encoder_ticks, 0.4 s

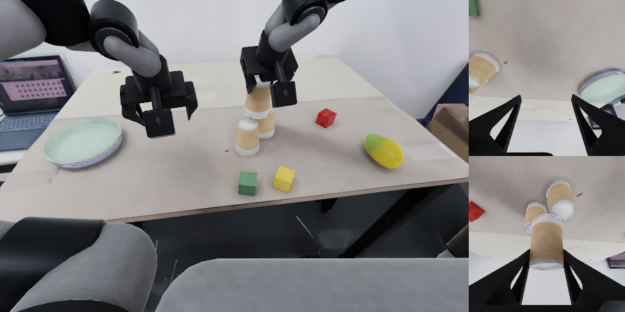R joints 35 161 89 -100 8 -45 -53, 525 0 165, 41 11 -90, -25 97 0, 53. L joints 27 114 73 -129 19 -38 -84, 437 207 140, 25 7 -96, -26 97 0, 89. Torso joints 471. Base. Camera 65 61 406, 70 0 -72, 0 -100 0
2450,3884,3063,910,2141,1541,1443,53,2355,3350,2880,579,2260,1616,1089,89,471,0,0,2048

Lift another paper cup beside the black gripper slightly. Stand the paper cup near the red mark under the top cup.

2481,3882,3085,908,2128,1547,1428,51,2355,3350,2880,579,2260,1616,1089,90,471,0,0,2048
